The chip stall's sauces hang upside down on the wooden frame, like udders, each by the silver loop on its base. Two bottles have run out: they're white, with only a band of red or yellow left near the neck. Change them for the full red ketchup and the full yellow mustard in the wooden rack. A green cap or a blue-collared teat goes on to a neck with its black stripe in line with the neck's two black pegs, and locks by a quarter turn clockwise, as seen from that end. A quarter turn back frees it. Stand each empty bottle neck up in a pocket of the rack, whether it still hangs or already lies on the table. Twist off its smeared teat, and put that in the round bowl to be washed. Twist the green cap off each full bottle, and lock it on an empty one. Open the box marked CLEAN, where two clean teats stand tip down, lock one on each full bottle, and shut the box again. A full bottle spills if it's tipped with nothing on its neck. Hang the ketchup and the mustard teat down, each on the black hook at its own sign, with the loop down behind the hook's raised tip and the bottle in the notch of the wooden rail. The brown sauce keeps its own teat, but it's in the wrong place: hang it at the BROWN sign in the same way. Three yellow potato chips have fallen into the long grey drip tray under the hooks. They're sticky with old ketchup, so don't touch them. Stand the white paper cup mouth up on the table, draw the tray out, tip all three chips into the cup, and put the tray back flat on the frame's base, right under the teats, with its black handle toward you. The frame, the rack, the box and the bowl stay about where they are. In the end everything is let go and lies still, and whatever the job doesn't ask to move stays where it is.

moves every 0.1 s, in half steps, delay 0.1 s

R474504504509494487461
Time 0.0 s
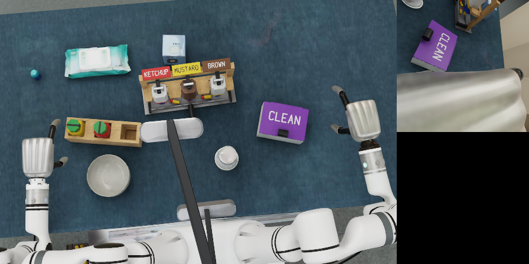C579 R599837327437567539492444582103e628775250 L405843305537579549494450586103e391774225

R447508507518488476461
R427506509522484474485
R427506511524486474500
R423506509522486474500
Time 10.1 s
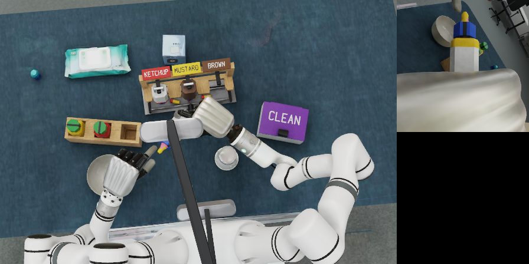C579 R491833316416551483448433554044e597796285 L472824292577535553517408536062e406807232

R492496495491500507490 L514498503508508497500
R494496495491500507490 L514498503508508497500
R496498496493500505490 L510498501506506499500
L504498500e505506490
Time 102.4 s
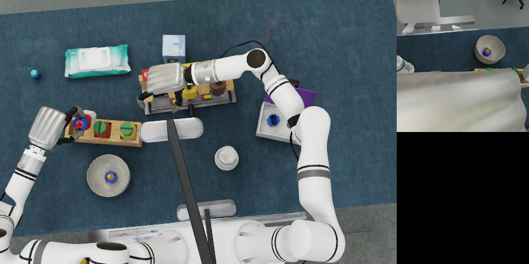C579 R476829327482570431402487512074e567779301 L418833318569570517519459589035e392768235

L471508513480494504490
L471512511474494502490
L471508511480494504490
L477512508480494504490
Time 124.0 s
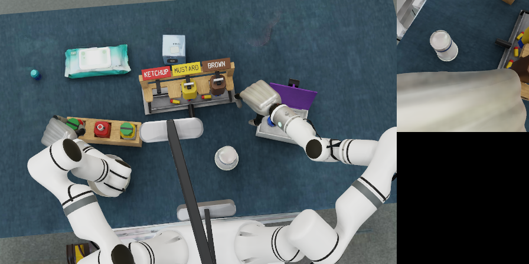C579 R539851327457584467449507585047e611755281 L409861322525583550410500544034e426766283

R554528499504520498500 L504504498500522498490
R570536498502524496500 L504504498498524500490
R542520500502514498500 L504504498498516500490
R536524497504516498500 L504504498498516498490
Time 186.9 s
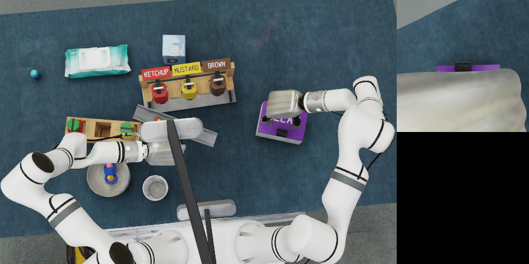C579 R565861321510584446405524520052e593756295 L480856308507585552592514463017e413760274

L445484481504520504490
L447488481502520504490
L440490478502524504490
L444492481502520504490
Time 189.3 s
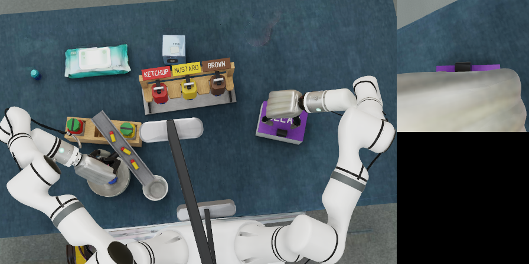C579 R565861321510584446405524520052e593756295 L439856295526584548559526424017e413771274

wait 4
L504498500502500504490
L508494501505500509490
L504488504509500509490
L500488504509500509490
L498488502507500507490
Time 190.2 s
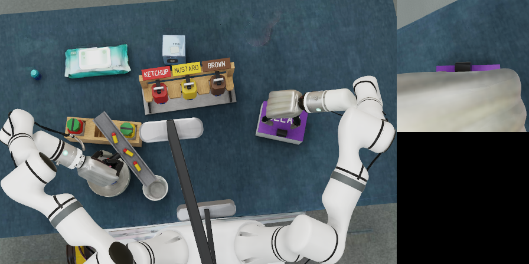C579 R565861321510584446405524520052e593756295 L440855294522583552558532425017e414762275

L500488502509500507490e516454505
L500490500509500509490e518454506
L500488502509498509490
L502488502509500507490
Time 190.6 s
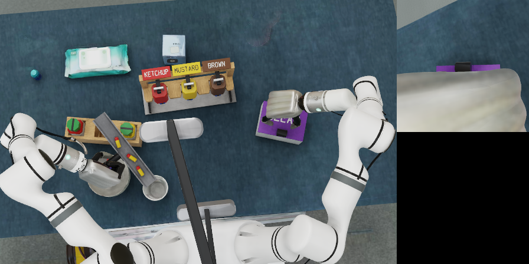C579 R565861321510584446405524520052e593756295 L441853294518580557556539427017e416754275

L500490500509500507490
L502490500509500507490
L500488500509500507490
L500488500509500507490
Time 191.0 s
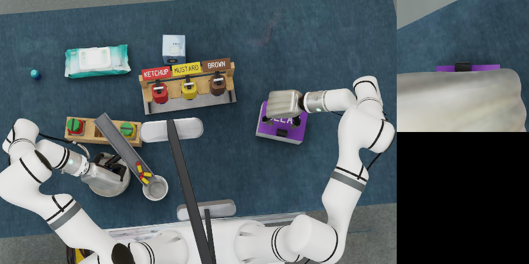C579 R565861321510584446405524520052e593756295 L442851293515577561554546430017e417746273

L500490498509500509490e516466495
L502486496511500511490e519456492
L504482498515498511490
L504482498517498512490
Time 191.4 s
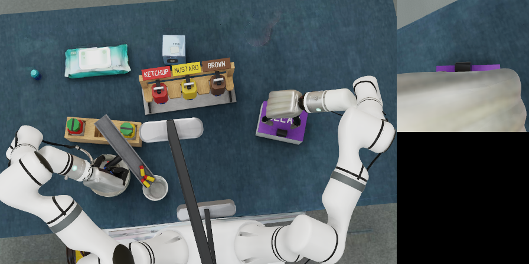C579 R565861321510584446405524520052e593756295 L443848291510573567551554433017e419738271

L504484496517498514490
L506484497517500514490
L504482496517500514490
L505482494515500511490
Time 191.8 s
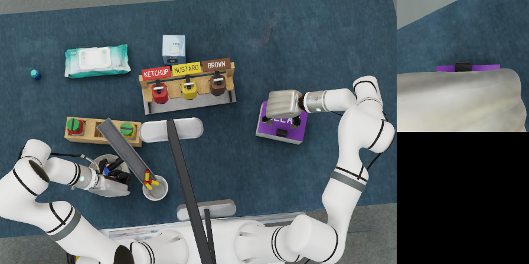C579 R565861321510584446405524520052e593756295 L444845289504566575546566440017e420729265

L505484494515500511490
L502490498509498507490
L500496504
L497498506
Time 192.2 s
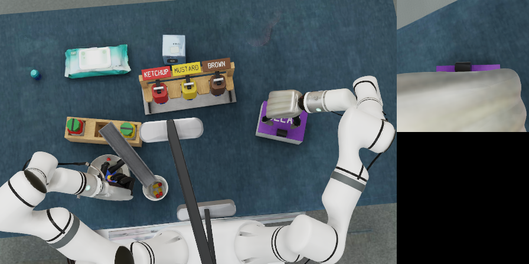C579 R565861321510584446405524520052e593756295 L445843288500561579543572445017e421725261

hold
L493504511489500491490
L488510519476500482490
L486516517470502477490
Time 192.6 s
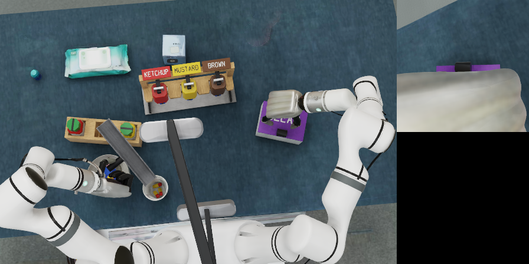C579 R565861321510584446405524520052e593756295 L443844291503567574547565440017e420729265

L491514511468502475490
L524512518480492478490
L560510522490482481490
L566506526493478485490
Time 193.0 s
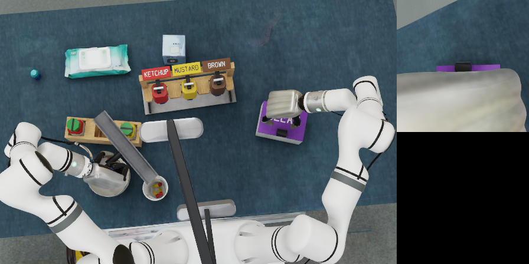C579 R565861321510584446405524520052e593756295 L447847295510576564559547434017e419740272

L560510528495478488490
L566512530497480488490
L568514528495478488490
L543510518497486492490
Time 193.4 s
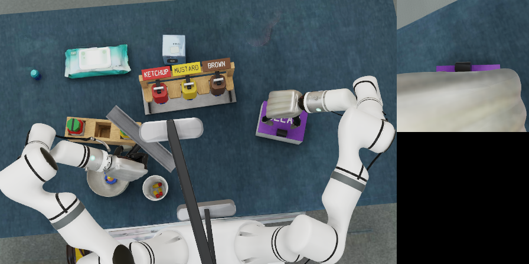C579 R565861321510584446405524520052e593756295 L459849300507578562573539443017e420744275

L543514518497486492490
L552522523497480490490
L566524526495478488490
L539514516497486492490
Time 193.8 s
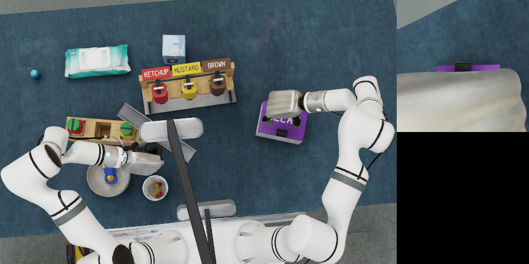C579 R565861321510584446405524520052e593756295 L470853305505579561581533452017e421748277

L539518514497484492490
L548530520495478489490
L560534522493476487490
L556538521493476487490
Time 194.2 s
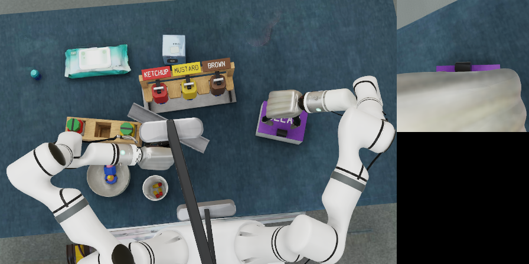C579 R565861321510584446405524520052e593756295 L479858308502580559589525463017e421756279

L554542521493476487490
L548540520495476489490
L546542522495474488490
L546548524493472487490
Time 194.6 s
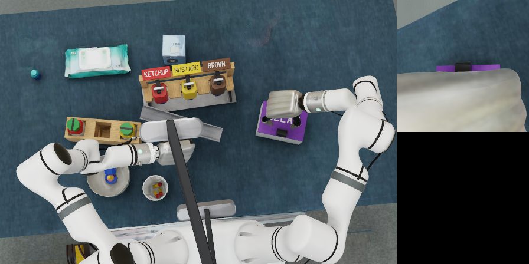C579 R565861321510584446405524520052e593756295 L489866313499582557596516478017e421768280

L538540522493476489490
L530534519493478489490
L524534520495478489490
L523532516495480491490
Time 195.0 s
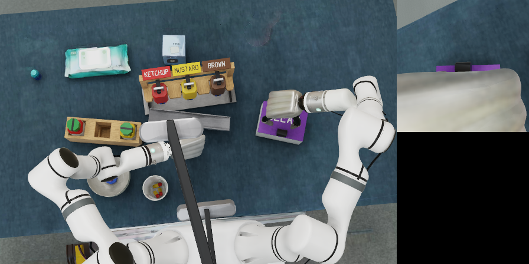C579 R565861321510584446405524520052e593756295 L496875317496585553599509493017e422781279

L517522514497484494490
L511518511499486494490
L507518511497486494490
L505516509497488494490
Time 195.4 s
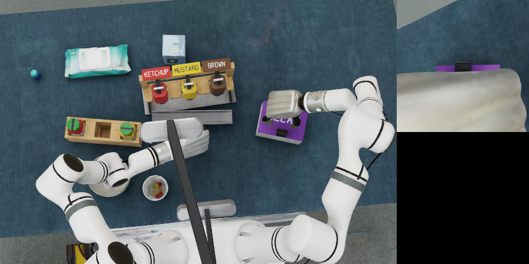C579 R565861321510584446405524520052e593756295 L498879319494586550600504504017e423788277

L503512508498490496490
L503510506498490496490
L505510509498490496490
L503512508498490496490
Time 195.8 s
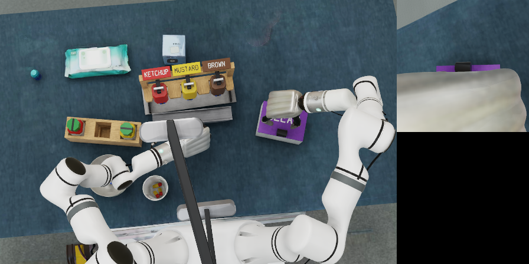C579 R565861321510584446405524520053e593756295 L499881320493587549599502510017e424793275

L503508506498494496490
L502502504
hold
hold
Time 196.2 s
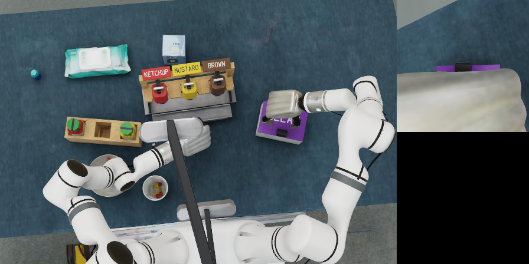C579 R565861321510584446405524520053e593756295 L499883321493587548599500513017e425795275

hold
L498498526
L496500546
L497498538
L501506516
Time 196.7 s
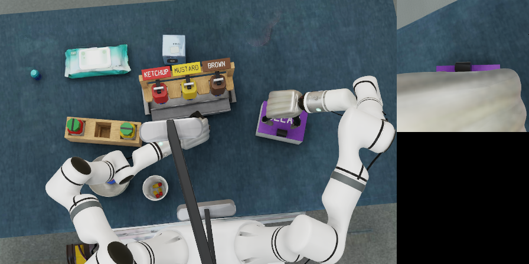C579 R565861321510584446405524520053e593756295 L498883328493587548599500514017e427794276

L501514512
L498510522
L500504524
L500500524
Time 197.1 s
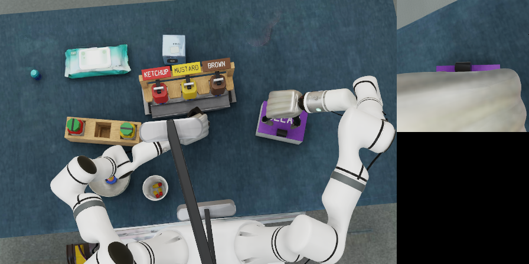C579 R565861321510584446405524520053e593756295 L498885332493588548599500514017e430795277

L500500518
L501500516
L499500514
L501500508
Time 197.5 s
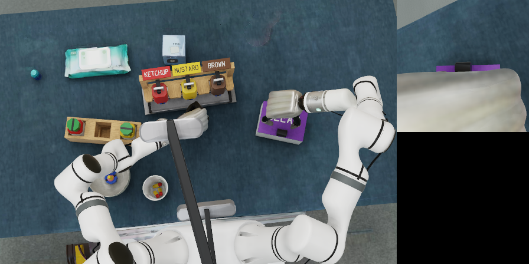C579 R565861321510584446405524520053e593756295 L497885335494587548599500513017e432795278

L501502506
L501506508
L499508508
L500506502
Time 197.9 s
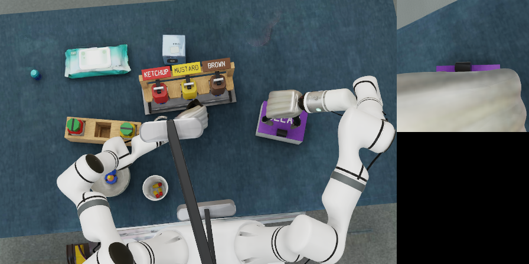C579 R565861321510584446405524520053e593756295 L497885337494587549599499513017e433796278

L500504498
L498504498
L498504498
L498504498
L498504498
L498504498
L500504498
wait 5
L498502498500500500531
L498502500500500500531
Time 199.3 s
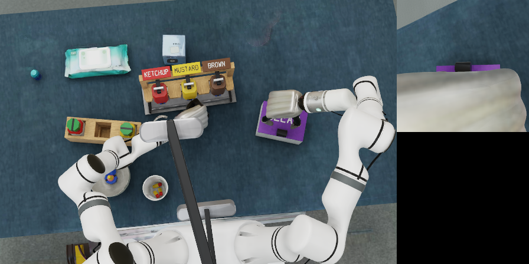C579 R565861321510584446405524520053e593756295 L497886337494587549599500513019e433796278

L501490494500500500521
L503470492502500500506
L501454488
L499446486
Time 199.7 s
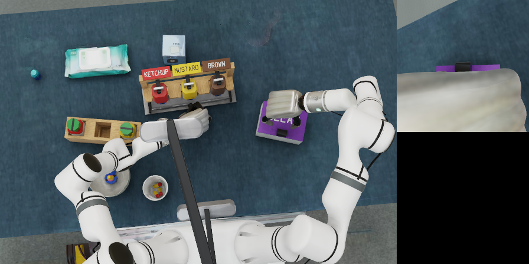C579 R565861321510584446405524520053e593756295 L498883333493587548599502512037e430793278

L488458477503496494500
L476474474503494492500
L474484476501494492500
L481484486503494494500
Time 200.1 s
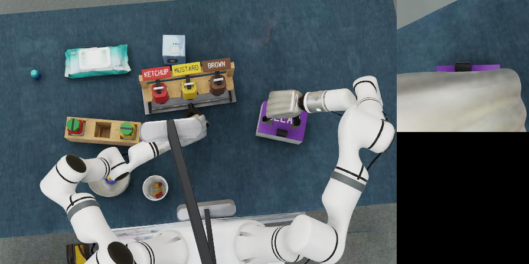C579 R565861321510584446405524520053e593756295 L495878326495588547599498514037e423790276

L485488493504496496500
L487490493502496496500
L486490495
L488490495502498496500
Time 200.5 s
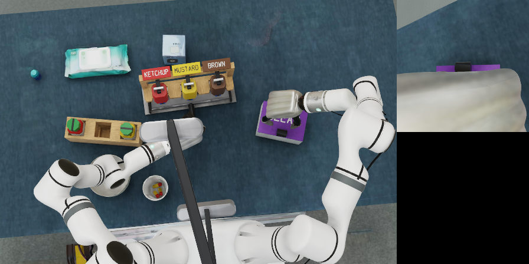C579 R565861321510584446405524520053e593756295 L493877323495588548599497516037e420790274

L488490497
L490492497
L490492497504498496500
L492490499
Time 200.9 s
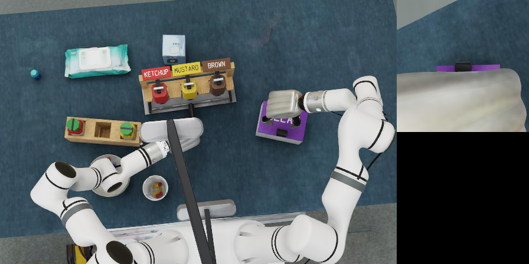C579 R565861321510584446405524520053e593756295 L491877322496587548599496516037e418790273

L496492502
L497490506
L497492506
L497492508
L499492508
L499492508
L499492506
L499492506
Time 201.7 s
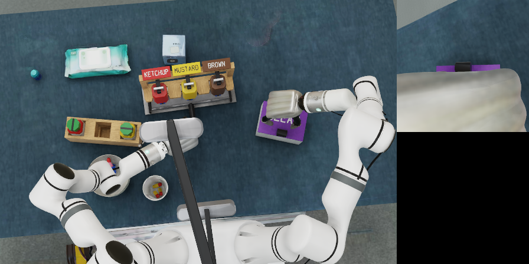C579 R565861321510584446405524520053e593756295 L490877321496587549598495517037e418791272

L500494504
L500494504
L500494504
L500494504
L499494506
L497494506
L500496504
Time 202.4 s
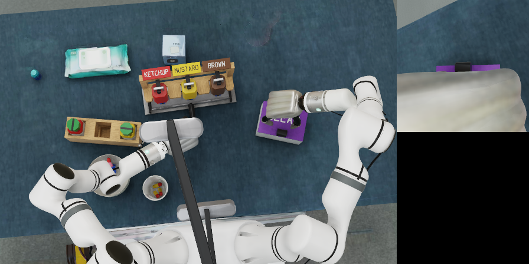C579 R565861321510584446405524520053e593756295 L490876321496587549598495517038e417791272

hold
hold
hold
hold
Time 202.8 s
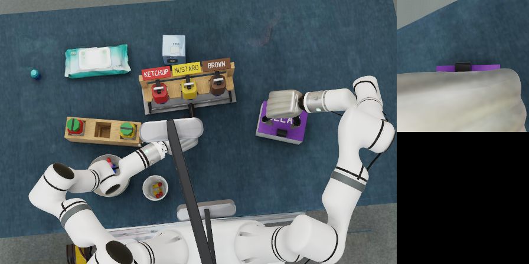C579 R565861321510584446405524520053e593756295 L490876322496587549598495517038e417790272

hold
hold
hold
hold
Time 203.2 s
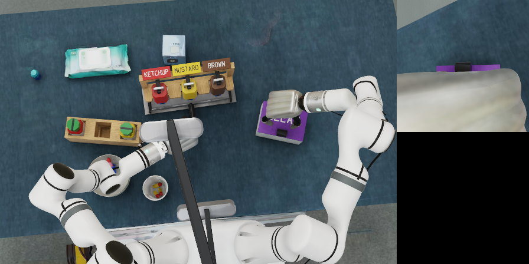C579 R565861321510584446405524520053e593756295 L490876322496587549598494517038e417790272

hold
hold
hold
hold
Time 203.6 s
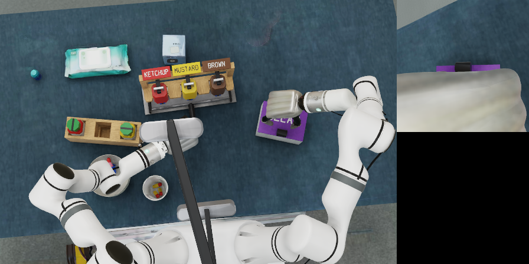C579 R565861321510584446405524520053e593756295 L490876322496587549598494517038e417790272

done
